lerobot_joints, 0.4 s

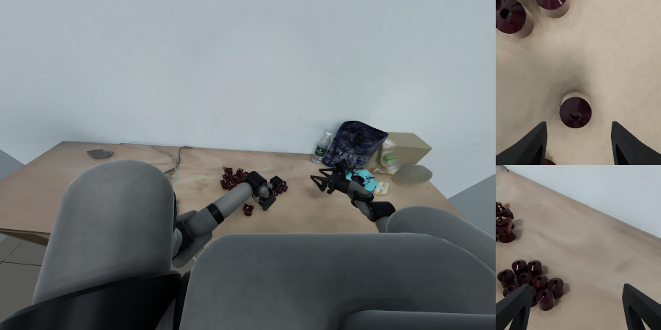R joints 30 38 22 -121 24 10 -45, 492 -258 191, 76 59 -28, 61 -79 -1, 63. L joints -7 18 -47 -107 14 73 -1, 420 -29 74, 22 -27 -94, -76 -65 1, 44. Torso joints 708. Base. Camera 62 60 702, 69 0 -72, 0 -100 0
{"right_j1.pos": 30.5, "right_j2.pos": 37.6, "right_j3.pos": 21.9, "right_j4.pos": -121.3, "right_j5.pos": 24.4, "right_j6.pos": 10.0, "right_j7.pos": -44.6, "right_grip.pos": 71, "left_j1.pos": -7.4, "left_j2.pos": 18.2, "left_j3.pos": -46.7, "left_j4.pos": -107.0, "left_j5.pos": 13.9, "left_j6.pos": 73.1, "left_j7.pos": -1.1, "left_grip.pos": 49, "t1.pos": 708.2, "forward.pos": 0.0, "left.pos": 0.0, "turn_left.pos": 0.0}

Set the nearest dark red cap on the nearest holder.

{"right_j1.pos": 30.5, "right_j2.pos": 37.6, "right_j3.pos": 21.9, "right_j4.pos": -121.3, "right_j5.pos": 24.4, "right_j6.pos": 10.0, "right_j7.pos": -44.6, "right_grip.pos": 71, "left_j1.pos": -6.8, "left_j2.pos": 20.1, "left_j3.pos": -46.5, "left_j4.pos": -109.0, "left_j5.pos": 14.3, "left_j6.pos": 73.2, "left_j7.pos": -1.0, "left_grip.pos": 50, "t1.pos": 708.2, "forward.pos": -0.3, "left.pos": 0.0, "turn_left.pos": 0.0}
